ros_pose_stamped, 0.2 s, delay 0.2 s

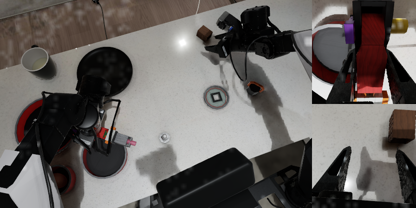R 513 -317 64, 65 33 -69, 41 -91 -4, 56. L 379 170 97, 13 16 -98, 76 -65 -1, 34. Camera 186 51 718, 29 -13 -95, -41 -91 0
right_pose: {position: {x: 0.5133, y: -0.3172, z: 0.0640}, orientation: {x: -0.900, y: -0.187, z: -0.380, w: 0.103}}
right_gripper: {position: 0.0560}
left_pose: {position: {x: 0.3787, y: 0.1704, z: 0.0966}, orientation: {x: -0.905, y: -0.413, z: -0.092, w: 0.049}}
left_gripper: {position: 0.0338}

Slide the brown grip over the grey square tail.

right_pose: {position: {x: 0.5361, y: -0.3479, z: 0.0578}, orientation: {x: -0.907, y: -0.178, z: -0.373, w: 0.078}}
right_gripper: {position: 0.0559}
left_pose: {position: {x: 0.3787, y: 0.1705, z: 0.0966}, orientation: {x: -0.905, y: -0.413, z: -0.091, w: 0.048}}
left_gripper: {position: 0.0000}
